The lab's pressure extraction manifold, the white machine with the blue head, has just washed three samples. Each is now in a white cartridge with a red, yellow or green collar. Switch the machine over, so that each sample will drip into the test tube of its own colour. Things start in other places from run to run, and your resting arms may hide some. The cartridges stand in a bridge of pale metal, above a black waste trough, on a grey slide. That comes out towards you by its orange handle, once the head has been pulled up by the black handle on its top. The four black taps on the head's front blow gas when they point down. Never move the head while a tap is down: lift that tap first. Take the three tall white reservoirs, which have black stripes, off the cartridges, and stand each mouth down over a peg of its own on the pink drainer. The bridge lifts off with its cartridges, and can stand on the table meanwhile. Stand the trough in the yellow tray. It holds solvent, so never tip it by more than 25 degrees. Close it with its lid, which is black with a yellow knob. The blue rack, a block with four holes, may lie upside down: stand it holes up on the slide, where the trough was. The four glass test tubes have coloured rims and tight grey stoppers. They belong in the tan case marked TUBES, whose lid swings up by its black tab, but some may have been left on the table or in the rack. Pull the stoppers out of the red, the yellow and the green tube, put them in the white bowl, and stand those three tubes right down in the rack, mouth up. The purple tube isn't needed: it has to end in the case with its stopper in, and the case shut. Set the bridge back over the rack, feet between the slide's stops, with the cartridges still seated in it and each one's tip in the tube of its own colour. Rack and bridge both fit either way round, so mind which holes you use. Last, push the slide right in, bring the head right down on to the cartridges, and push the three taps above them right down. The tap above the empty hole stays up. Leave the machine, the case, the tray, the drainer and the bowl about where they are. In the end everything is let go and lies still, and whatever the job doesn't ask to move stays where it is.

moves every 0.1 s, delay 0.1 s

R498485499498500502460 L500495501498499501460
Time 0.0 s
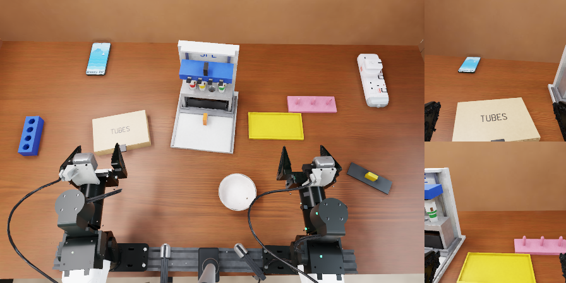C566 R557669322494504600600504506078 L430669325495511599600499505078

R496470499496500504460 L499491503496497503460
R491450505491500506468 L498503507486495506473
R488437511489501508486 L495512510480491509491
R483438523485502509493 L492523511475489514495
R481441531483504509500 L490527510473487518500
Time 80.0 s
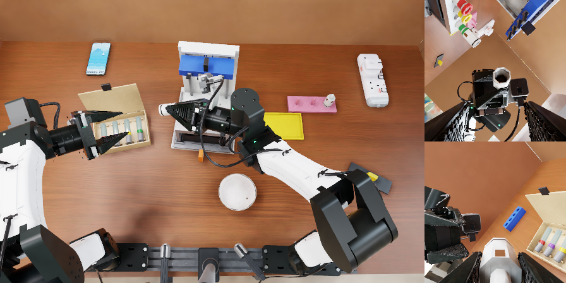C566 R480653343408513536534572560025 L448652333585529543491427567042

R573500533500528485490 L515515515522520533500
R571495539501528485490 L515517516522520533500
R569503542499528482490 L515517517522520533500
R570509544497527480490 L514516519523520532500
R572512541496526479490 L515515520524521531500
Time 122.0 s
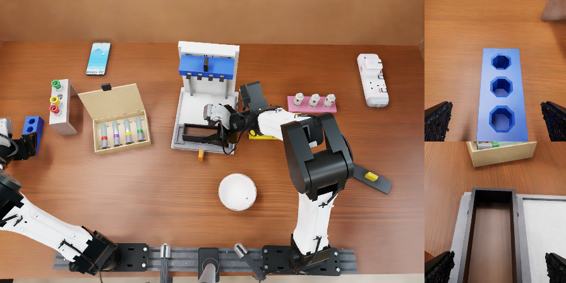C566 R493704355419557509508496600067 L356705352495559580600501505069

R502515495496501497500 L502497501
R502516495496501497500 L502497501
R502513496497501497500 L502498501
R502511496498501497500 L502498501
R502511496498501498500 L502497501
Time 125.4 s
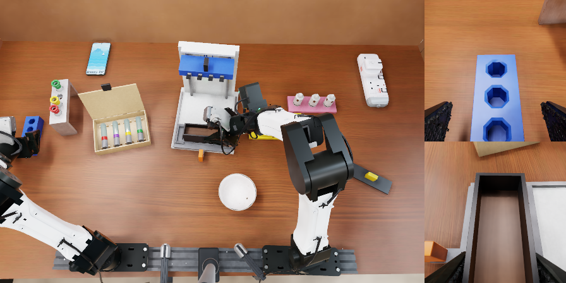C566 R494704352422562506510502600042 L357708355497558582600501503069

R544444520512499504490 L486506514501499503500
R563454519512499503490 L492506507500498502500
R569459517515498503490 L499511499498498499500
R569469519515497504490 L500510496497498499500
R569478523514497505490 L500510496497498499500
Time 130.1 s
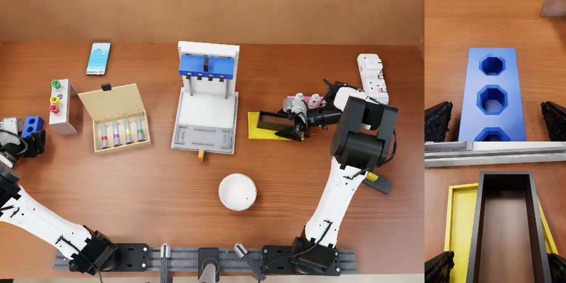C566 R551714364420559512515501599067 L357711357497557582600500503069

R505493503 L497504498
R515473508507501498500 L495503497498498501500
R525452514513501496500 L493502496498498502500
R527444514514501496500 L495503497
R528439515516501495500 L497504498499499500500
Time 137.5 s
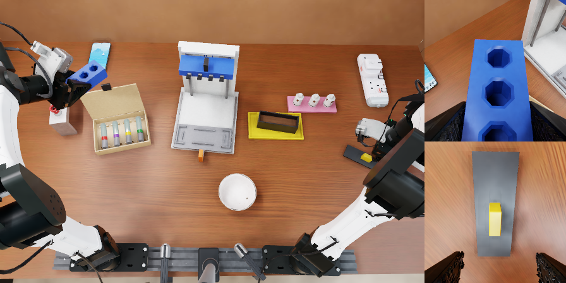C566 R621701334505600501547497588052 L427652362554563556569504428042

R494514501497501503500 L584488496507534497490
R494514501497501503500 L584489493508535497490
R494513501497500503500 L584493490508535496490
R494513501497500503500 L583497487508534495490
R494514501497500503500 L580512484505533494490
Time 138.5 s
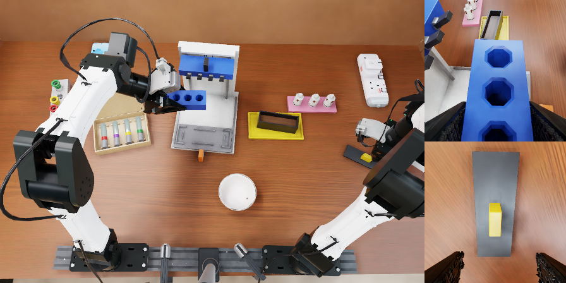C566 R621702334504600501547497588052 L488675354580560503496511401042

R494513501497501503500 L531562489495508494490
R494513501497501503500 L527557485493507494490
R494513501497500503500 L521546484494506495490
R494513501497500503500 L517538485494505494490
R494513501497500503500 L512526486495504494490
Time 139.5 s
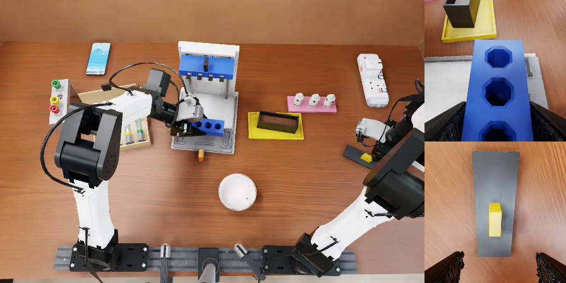C566 R621702334504600501547497588052 L495701352580559496489508401042

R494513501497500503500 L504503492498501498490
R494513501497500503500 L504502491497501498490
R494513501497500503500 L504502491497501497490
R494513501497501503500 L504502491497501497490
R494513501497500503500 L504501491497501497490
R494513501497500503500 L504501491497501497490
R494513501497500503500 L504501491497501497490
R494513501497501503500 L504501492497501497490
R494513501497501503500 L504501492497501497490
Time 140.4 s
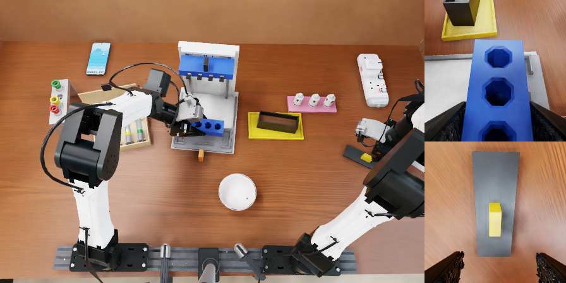C566 R621702334504600501547497588052 L495702352580560496489508401042

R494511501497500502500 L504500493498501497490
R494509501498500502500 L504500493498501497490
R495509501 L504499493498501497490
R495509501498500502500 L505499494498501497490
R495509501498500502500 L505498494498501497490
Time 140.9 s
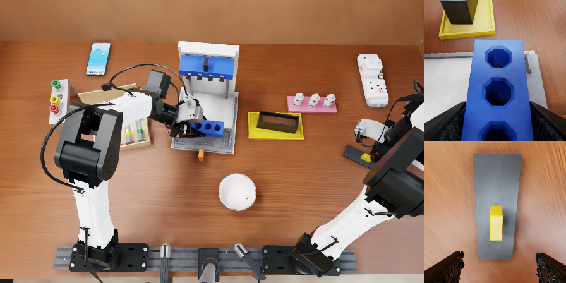C566 R621703334504600500547498588052 L495702352580560496489508401042

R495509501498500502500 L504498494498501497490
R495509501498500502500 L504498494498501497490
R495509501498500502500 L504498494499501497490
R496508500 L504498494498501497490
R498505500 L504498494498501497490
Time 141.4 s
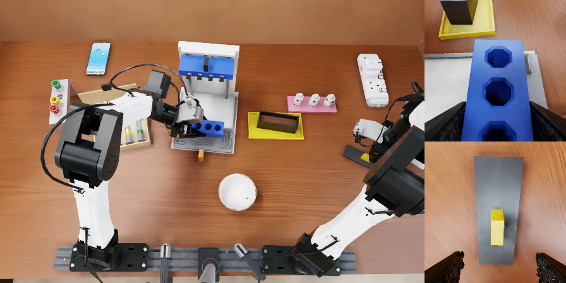C566 R620705335502600499547500588052 L495703352580560496489508401042

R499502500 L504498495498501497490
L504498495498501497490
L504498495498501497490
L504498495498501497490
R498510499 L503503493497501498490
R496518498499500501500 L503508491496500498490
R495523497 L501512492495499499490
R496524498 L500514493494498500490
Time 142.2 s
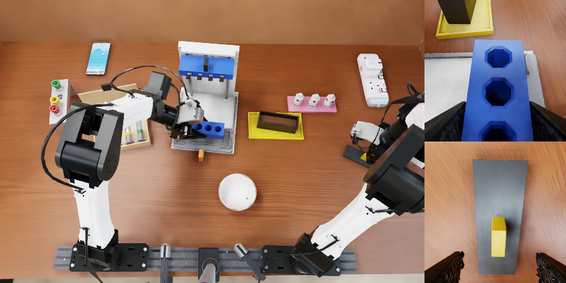C566 R619709334502600498547501588052 L495704350580560495489506401042

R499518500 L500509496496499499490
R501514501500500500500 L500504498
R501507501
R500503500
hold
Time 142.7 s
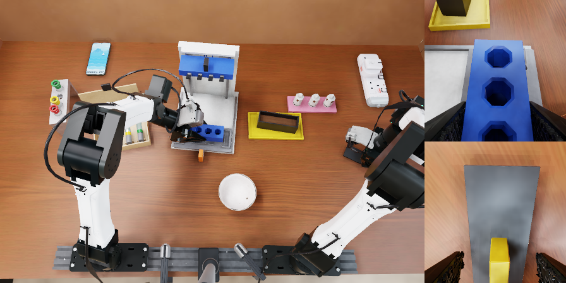C566 R619715335502600498547501588052 L495706350580560494490503400042

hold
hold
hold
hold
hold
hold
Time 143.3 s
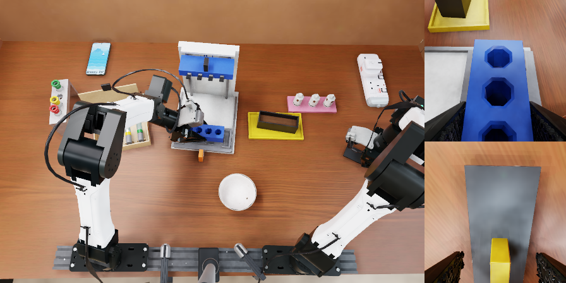C566 R619715335502600498547501588052 L495706350580559494490503401042

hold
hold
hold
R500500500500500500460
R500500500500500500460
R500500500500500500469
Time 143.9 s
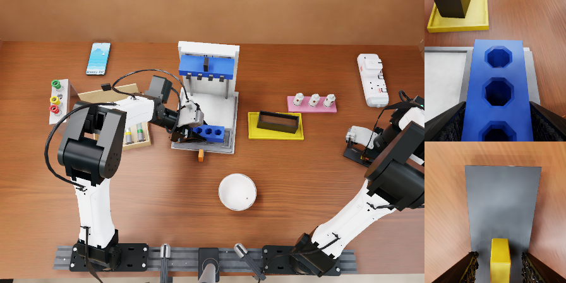C566 R619715335502600498548501588012 L495706349581559493490502401042

R500500500500500500487
R500500500500500500489
R500500500500500500489
R500500500500500500489
R504478505504500497490 L500504499
R508456511507500495490 L500508498498500501490
R499443521508498495490 L499510497497500501490
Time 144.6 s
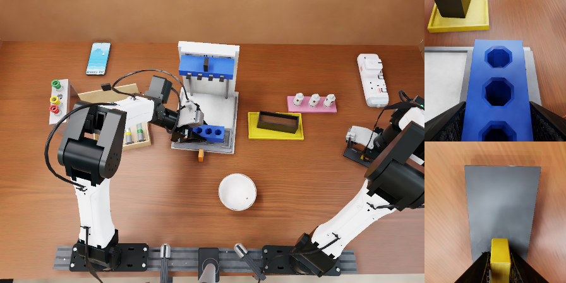C566 R619714334501600497548502588012 L495707349581559493490502401042

R491432533510497494490 L499510497497500501490
R471440545509494495490 L499506499
R455453549506493498490 L499503499
R442462548505492500490 L500502499
R439467546505493500490 L500502499
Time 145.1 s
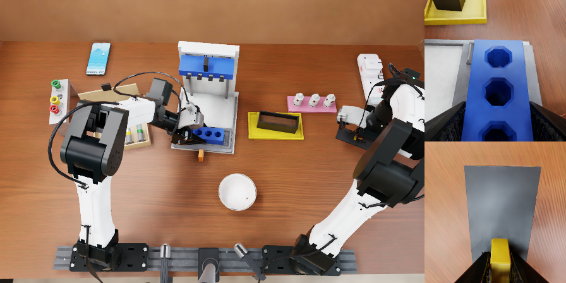C566 R604698349504600501537498593012 L495709349580559492490500400042

R434473540505494501490 L500502499
R430477536504494502490 L499502499
R426482530504494503490 L499502499
R424485526504494503490 L499502499
R428489520504495504490 L500502499
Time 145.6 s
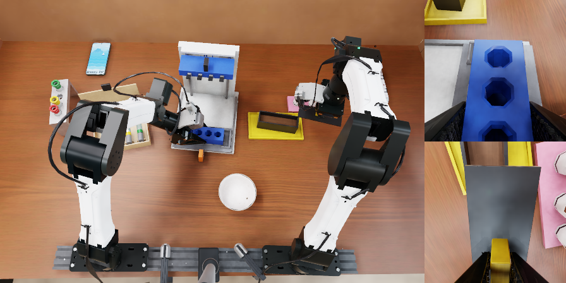C566 R570692364503600504521496598012 L495709349580559492490500400042

R433492517505496504490 L500502499
R448503508502498503490 L499502499
R459512501500499503490 L499502499
R476517499499500503490 L499502499
R488518497498501503490 L500502499
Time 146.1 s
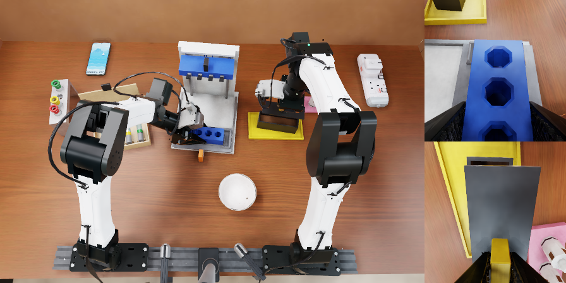C566 R551695366501600504514496599012 L495709349580559492490500400042

R499511499499502500490 L500502499
R505503500500502498490 L500502499
R505498501 L499502499
R504498502 L499502499
R503498502 L500502499
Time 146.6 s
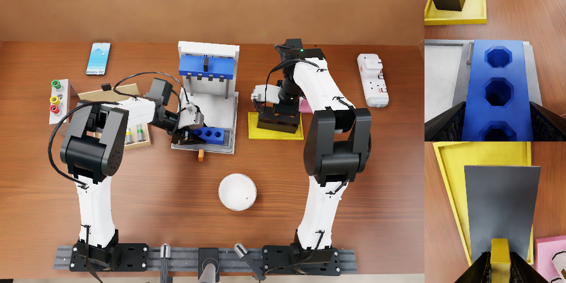C566 R551699366501600503516497599012 L495709349580559492490500400042

R503498502 L500502499
R503498502 L500502499
R503498501 L499502499
R502498501 L499502500
R502498501 L499502499
R502498501 L500502499
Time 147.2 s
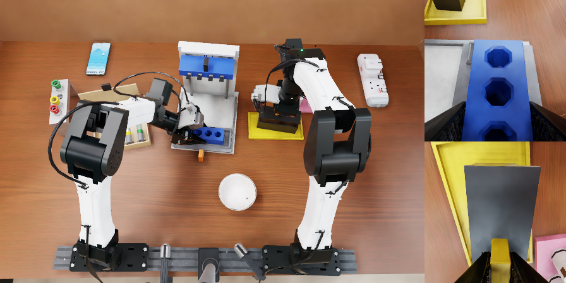C566 R552699366502600503516497599012 L495709349580559492490500400042

R502498501 L500502499
R502498501 L500502499
R502498501 L499502500
R502498501 L499502500
R501498501 L500502500
R501498501 L500502499
R501498501 L499502499
R500498501 L499502500
R500498501 L500502500
R500498501 L500502499
R501498501 L500502499
R501498501 L499502500
R500498501 L499502500
R500498501 L499502500
R500498501 L500502499
R500498501 L500502499
R500498501 L500502499499500501521
R500498501 L499502499499500501521
R500498501 L499502500499500501518
R500498501
R500498501
R500498501
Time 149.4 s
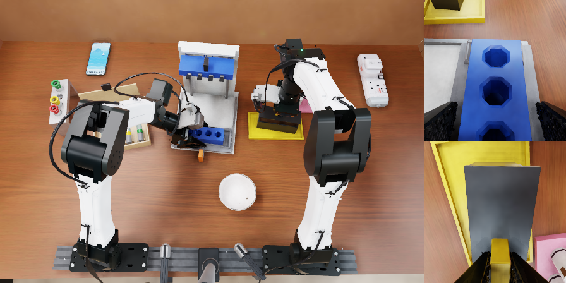C566 R552699366502600503516497599012 L495710348580559491490499401061

R500503500499500500490 L495477510506500499500
R501508499498500500490 L490455518511500497500
R500512498497500500490 L488446519513500496500
R500517497495500499490 L486441519514500495500
R500517497495500499490 L485443514510498499500
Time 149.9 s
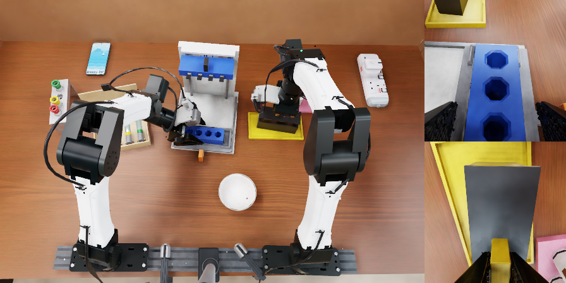C566 R552700366502600501516498599012 L492702350581558492491499400061

R501516497496500500490 L485449510506495503500
R500509499 L473463504500487509467
R500506499 L460475499494480514467
R499506499 L447486495488473518484
R499506499 L441494492484468519500
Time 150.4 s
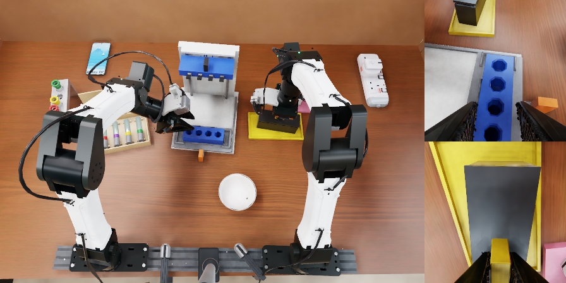C566 R552703365503600499516501599012 L482690349577564499506491401029

R499506499 L440498491484466520500
R499506499 L441497489485465520500
R499506499 L441498489485464520500
R500505498 L441500489485463519500
R500503498 L441503490486461519500
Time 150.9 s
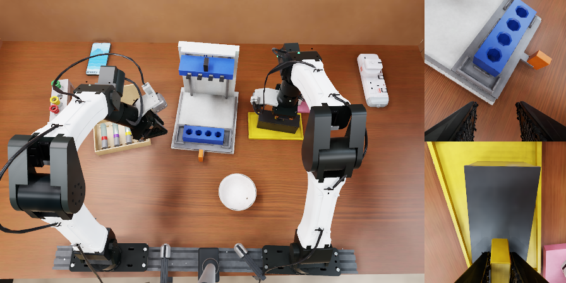C566 R552704365503600498516501599012 L463690346559580511548476416029

R499502498 L441504490487461519500
R499502498 L442504491487460518500
R499502498 L441504493488459518500
R499502498 L441504494490459518500
R499502498 L440504495491458518500
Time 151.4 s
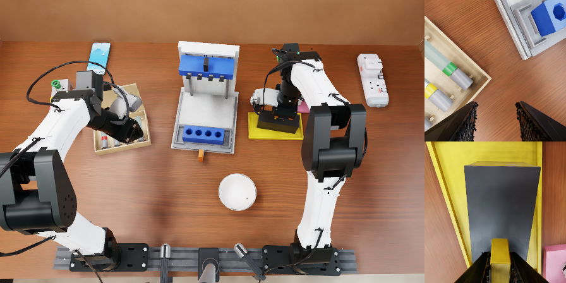C566 R552704365503600499516501599012 L442694345533593517587477457029

R499502498 L440505497492458517500
R500502498 L439506499492458517500
R500502498 L443508496493460517500
R499502498 L447511494493463516500
R499502498 L454516495495469515500
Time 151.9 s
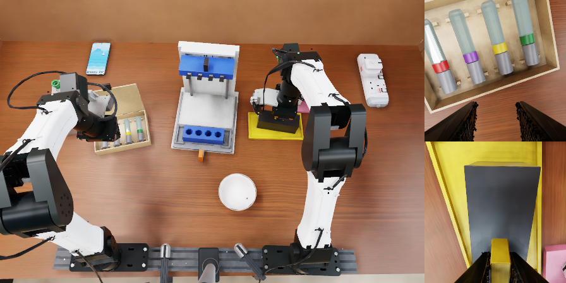C566 R552704365503600499516501599012 L426697346513598517599487499029

R499501498 L460521496496474513500
R499501498 L470522496497482511500
R500501498 L477521495497488508500
R500501498 L486513496498494507500
R499501498 L493506497499497506500
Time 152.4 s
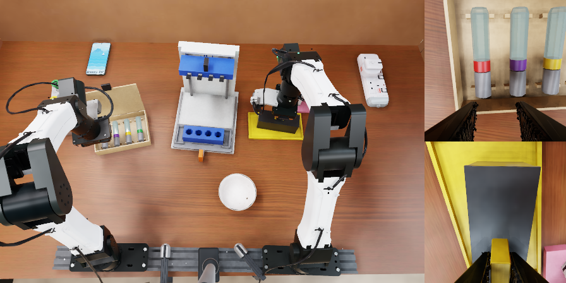C566 R552704365503600499516501599012 L418705347503599516598494519029

R499501498 L494502498500498506500
R499501498 L492501498500498506500
R499501498 L492500498500499506500
R499501498 L492500498500499506500
R500501498 L492500498500499506500
R500501498 L492500498500499506500
R499501498 L492500498500499506500
R499501498 L492500498500499506500
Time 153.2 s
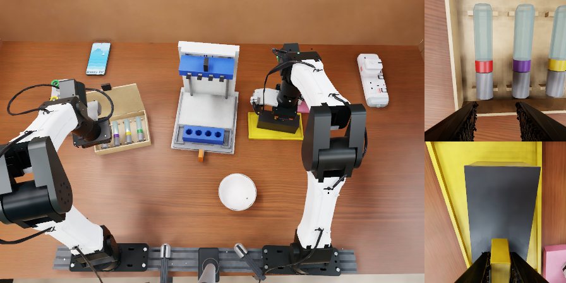C566 R552704365503600499516501599012 L418706346502599516598495519029

R499501498 L494499498499499505500
R500501498 L496498500500499504500
R500501498 L497498501
R500501498 L498498501
R499501498 L499498501
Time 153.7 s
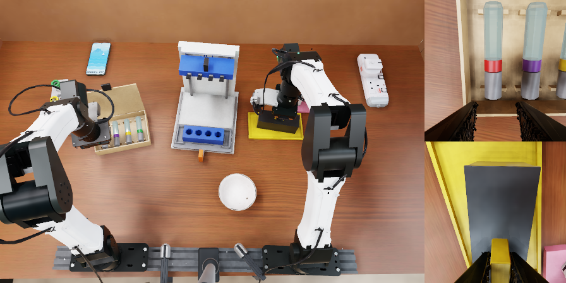C566 R552704365503600499516501599012 L417706346498599515598499520029

R499501498 L499498501
R499501498 L499498501
R499501498 L500498501
R500501498 L500498500
R500501498
L500498500
L500498501
R499501499 L500498501
R499501499 L500498501
L500498501
L500498500
L500498501
L500505502501501500500
L499512504501502500500
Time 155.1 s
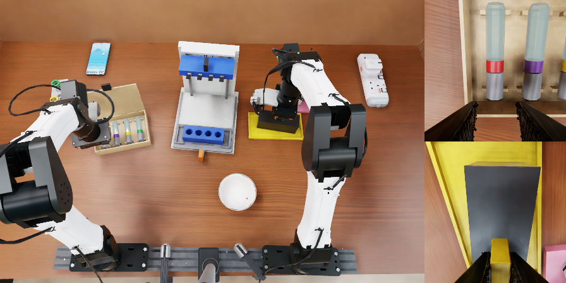C566 R552704365503600499516501599012 L416706347497598517598499520029

L499519502
L500525500497502500500
L501527498496501499500
L501525498496500499500
L501517498497500499500
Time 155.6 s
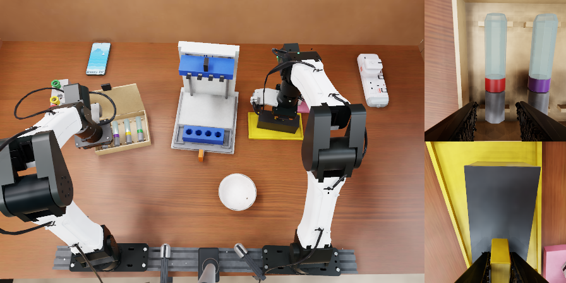C566 R552704365503600499516501599012 L416713349497598518598499520029

L501511497497501499500
L501508497
L501507497
L501507497
L501507497
L501507497
L501507497
L501506497
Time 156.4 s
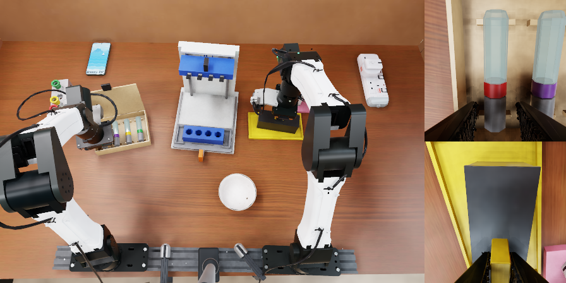C566 R552704365503600499516501599012 L416714348497599517598499520029

L501504498
L501502499
hold
hold
hold
R500501499499500500524 L500501500500500500471
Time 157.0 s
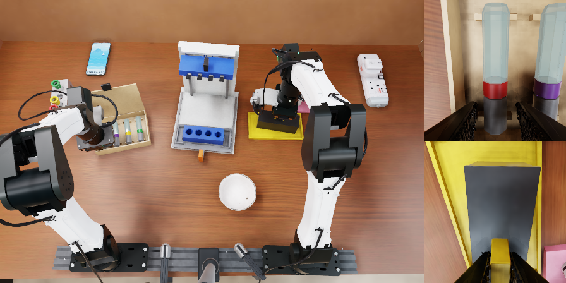C566 R552704365503600499516501599012 L416715348497599516598500520029

R500501499499500500524 L500501500500500500471
R500501500500500500517 L501501499500500500486
R501497502 L501501499500500500485
R502497502 L500501499500500500485
R502497502
R501474507506500499500 L499482507503500500490
R500451512510500500500 L497463515507500501490
R501442512510500500500 L500450517509496496490
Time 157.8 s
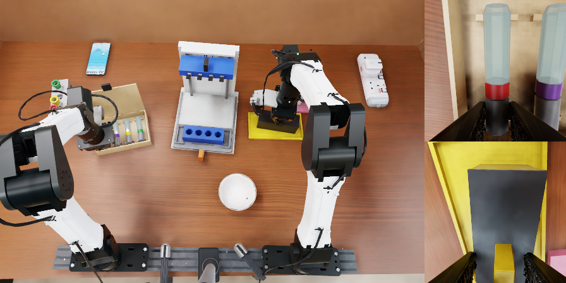C566 R551704363502600495516505599034 L416715347497599514598500520016

R501435516513500500500 L503440519514492491490
R492429511514499503516 L513445514515485483490
R483426505515498507516 L521456505514480477490
R472425496517497513508 L526459504513477472490
R462425487518495516500 L529458504513476468490
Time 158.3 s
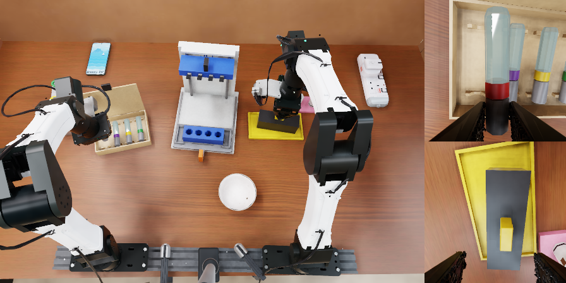C566 R547685363493600504515497599049 L422699349514595526591477535016

R447426484521492521500 L531455503511476465490
R438431484522490525500 L532452502510476464490
R432438489521488529500 L533449500509478462490
R429443489520486531500 L533447498508479461490
R429446487518484532500 L532445496506481459490
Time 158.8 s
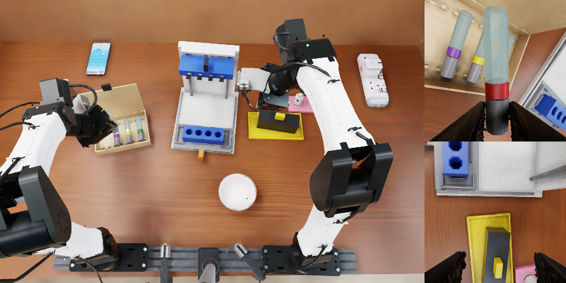C566 R525666361464590525507475597050 L431686349539583540565444552016

R430446483517482531500 L532442494504483459490
R433444478516480531500 L531440490502486458490
R435443473515478531500 L531439487501488457490
R439445467514476530500 L531438482499491456490
R441447463513474529500 L531438478498494456490
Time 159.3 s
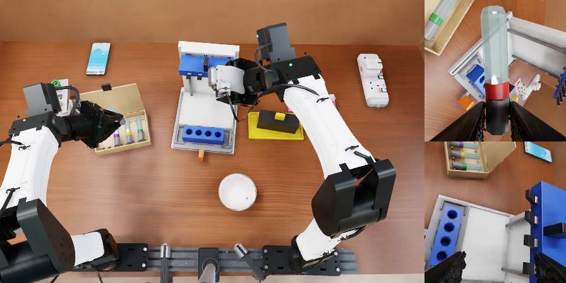C566 R497652358426562528496454589050 L440668345564558550521424561016

R443461461510473527500 L527440477497497459490
R444474462508472525500 L525444475496500462490
R447488463506473522500 L520456476496502467490
R449499466506474520500 L517466477496503471490
R457513470502477515500 L511479483498502479490
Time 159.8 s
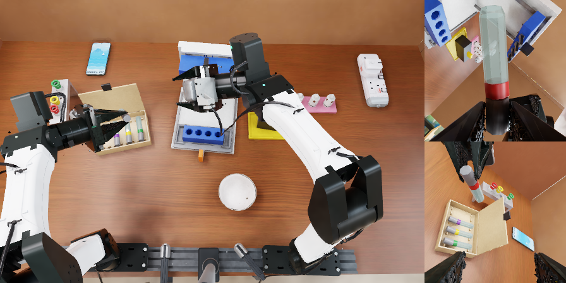C566 R472645348404529505484434574050 L448654338581531550487426566016

R464519473500481511500 L507488487499502485490
R471517479500486508500 L505496493498501492490
R475515482500490505500 L504501498497501497490
R480512490500496502500 L503498499
R484509498500502500500 L502497499
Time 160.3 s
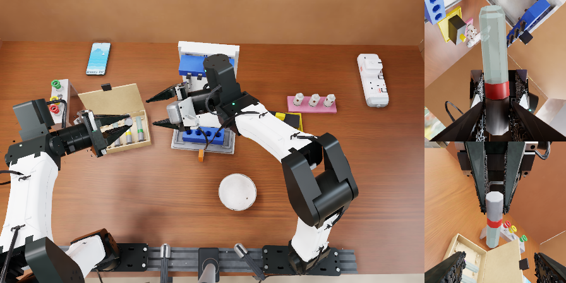C566 R459656340403518486477431569050 L449655336583526549481431570016

R490502503501504500500 L502495498
R494497505501504500500 L502495498
R496495506502504500500 L502495498
R496494505502504500500 L502495498
R496494505502504500500 L502495498
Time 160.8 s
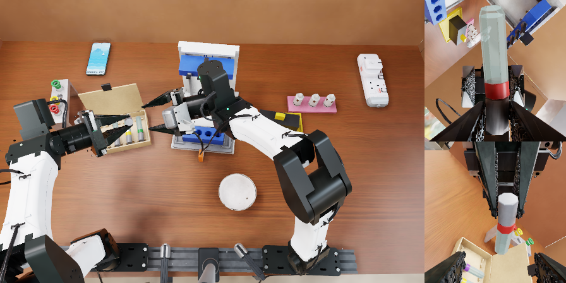C566 R458658339403518486477432570050 L449655337583526549481431570016

R496494505502504500500 L502495498
R496494505503503500500 L502495498
R496494505503503500500 L502495498
R496493505503503500500 L502495498
R497493505503503500500 L502495498
R497493505503503500500 L502495498
R496493505503503500500 L501495499
R496493505503503500500 L501494499
R496493505503503500500 L501494499
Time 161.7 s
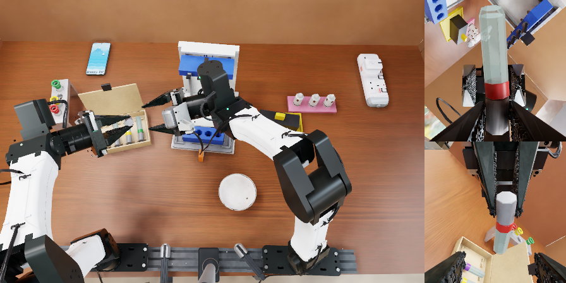C566 R458658339403518486477432570050 L449655336584526548481432570016

R496493505503503500500 L501494500
R497493505503503500500 L501494500
R497492504503503501500 L500494500
R497492503503502501500 L500494500
R497491502503501501500 L500494500
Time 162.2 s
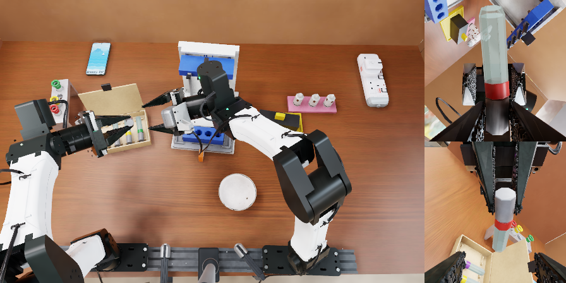C566 R458658340403519488478433570050 L450655336584526548481432571016

R498491502503501501500 L500494500
R498491502503501501500 L500494500
R498491502503501501500 L500494500
R498491502502501501500 L500494500
R498491502 L500494500
R498491502 L500494500
R498491502503501501500 L500495500
R498491502503501501500 L500496500
R498491502503501501500 L500496501
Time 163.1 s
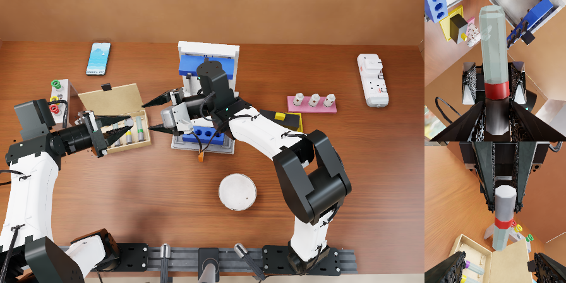C566 R458658340403519488478433570050 L450655336584526548481432570016

R498491502 L500496501
R491485502501502500500 L500497500
R484479503500504498500 L500497499
R478480502500504497500 L500497499
R477484502499505497500 L500498499
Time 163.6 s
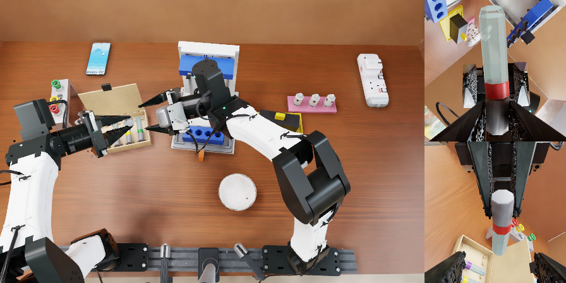C566 R454656339403522489477435572050 L450655336584526548481431570016

R478491503500504499500 L500498500
R477495504501504501500
R479495505502503502500
R480491505502503502500
R490498502500502501500
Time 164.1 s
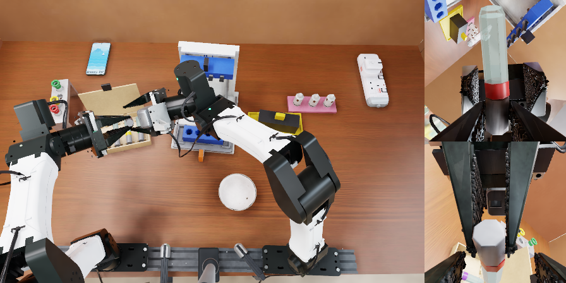C566 R446657339403524490477436573050 L450655336584526548481431570016

R498507499498501499500
R501508500
R502508500
R501507500
R501506500
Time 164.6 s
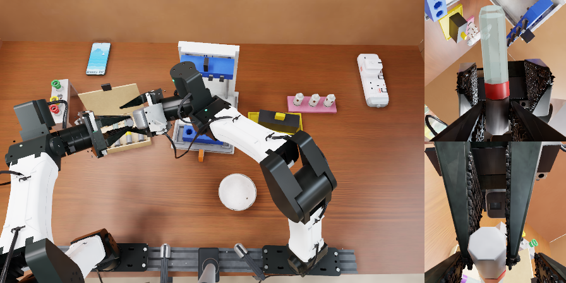C566 R445657338403524491477436573050 L450654336584526548481431570016

R501505500
R501505500
R501505500
R501505500
R501505500
R501504501
R500502501
hold
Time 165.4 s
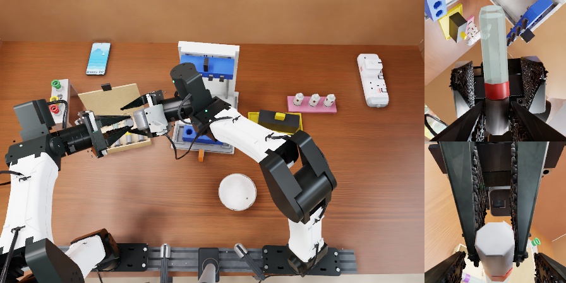C566 R445659338404525490476437574050 L450654336584525548481431570016

hold
hold
R500501501500501500460
R500500501500501500460
R500500501500500500471
R500500501500500500484
